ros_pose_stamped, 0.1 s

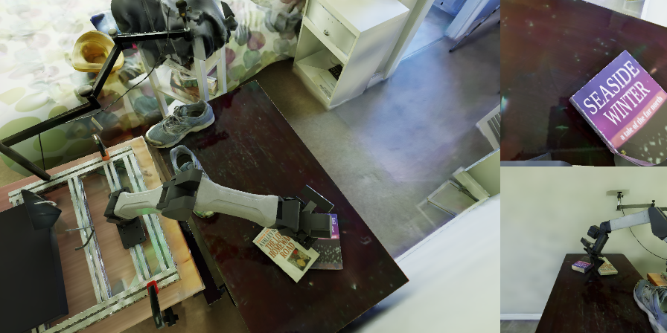R 461 -287 34, 46 11 -88, 35 -93 6, 73. Camera 234 -416 932, 20 40 -90, 90 -44 0
pose: {position: {x: 0.4611, y: -0.2867, z: 0.0338}, orientation: {x: -0.953, y: -0.182, z: -0.243, w: 0.013}}
gripper: {position: 0.0731}

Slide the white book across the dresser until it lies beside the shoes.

pose: {position: {x: 0.4128, y: -0.2813, z: 0.0191}, orientation: {x: -0.951, y: -0.216, z: -0.214, w: 0.056}}
gripper: {position: 0.0740}
